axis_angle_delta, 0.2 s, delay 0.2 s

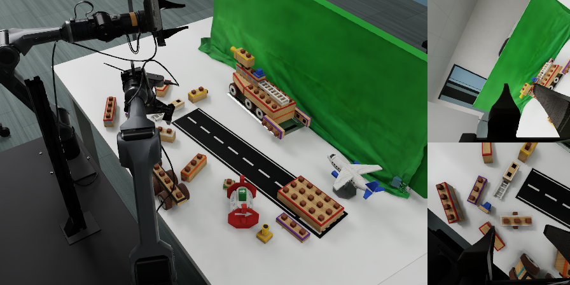R 259 199 99, 29 28 -92, 64 -76 -2, 99. L 387 213 394, 98 -20 -6, -15 -48 -86, 53. Camera -192 -832 994, 41 62 -67, 84 -55 0

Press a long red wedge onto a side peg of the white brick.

right position: 0.4 -0.6 -1.0; rotation: -0.95 0.11 -0.28 1.9; gripper: 10.0
left position: 5.5 5.7 -9.0; rotation: -0.58 0.67 0.46 33.4; gripper: 5.3
